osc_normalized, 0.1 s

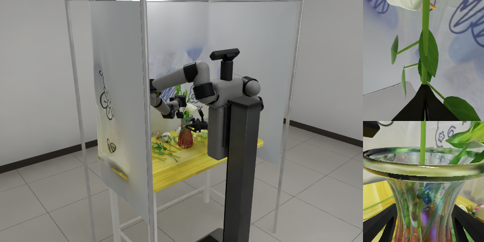R 430 -127 156, 53 84 7, 85 -53 0, 63. L 443 -95 353, 58 -81 13, 82 57 -12, 0. Camera -1062 1170 907, 72 -60 -34, -64 -77 0

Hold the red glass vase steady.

[0.000, 0.000, 0.000, 0.000, 0.000, 0.000, -0.08, 0.002, -0.018, -0.087, 0.033, 0.018, -0.008, 1.00]
